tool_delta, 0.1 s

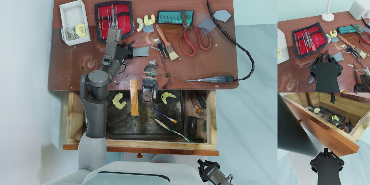R 95 1049 -114, -57 58 59, 72 0 69, 0. L -178 927 337, 22 65 73, 96 0 -29, 19. Camera 952, -14 98 16, 99 14 0

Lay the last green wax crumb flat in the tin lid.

R500500500 L496511509500500500501
